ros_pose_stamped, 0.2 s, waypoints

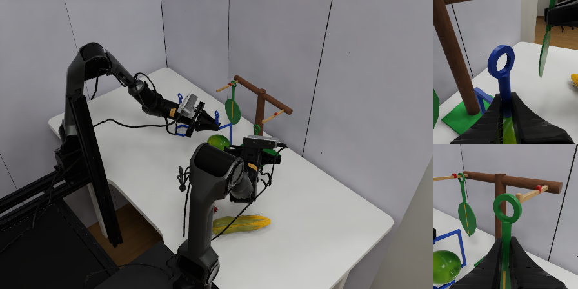R 384 -131 228, 82 57 -6, 57 -82 0, 8. L 380 42 180, 54 -81 -24, -83 -55 1, 9. Camera -341 -748 1080, 50 54 -68, 74 -68 0
right_pose: {position: {x: 0.3844, y: -0.1305, z: 0.2279}, orientation: {x: -0.694, y: -0.216, z: -0.655, w: 0.205}}
right_gripper: {position: 0.0084}
left_pose: {position: {x: 0.3805, y: 0.0415, z: 0.1797}, orientation: {x: 0.695, y: -0.371, z: 0.542, w: 0.293}}
left_gripper: {position: 0.0095}

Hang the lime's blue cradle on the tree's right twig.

right_pose: {position: {x: 0.3941, y: -0.1701, z: 0.2276}, orientation: {x: -0.704, y: -0.191, z: -0.660, w: 0.178}}
right_gripper: {position: 0.0000}
left_pose: {position: {x: 0.3863, y: 0.0082, z: 0.1893}, orientation: {x: 0.704, y: -0.354, z: 0.550, w: 0.276}}
left_gripper: {position: 0.0000}
